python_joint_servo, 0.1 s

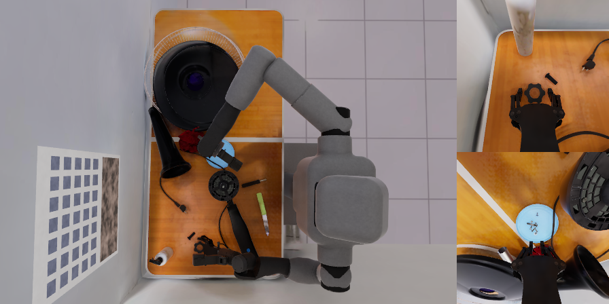R joints 96 39 -119 -98 0 1 63, 388 -169 59, 0 0 -100, 54 84 0, 20. L joints 12 17 3 -114 -26 54 12, 444 257 16, 70 -2 -71, -3 -100 0, 69. Camera 323 -89 1407, 0 -5 -100, -100 -2 0
right.servo_j([1.671, 0.677, -2.072, -1.717, 0.007, 0.015, 1.108])
right.gripper.move(0.020)
left.servo_j([0.212, 0.300, 0.046, -1.982, -0.446, 0.934, 0.211])
left.gripper.move(0.069)

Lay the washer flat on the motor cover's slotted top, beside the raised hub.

right.servo_j([1.657, 0.670, -2.079, -1.706, -0.001, 0.016, 1.092])
right.gripper.move(0.019)
left.servo_j([0.247, 0.308, 0.036, -2.014, -0.446, 0.895, 0.205])
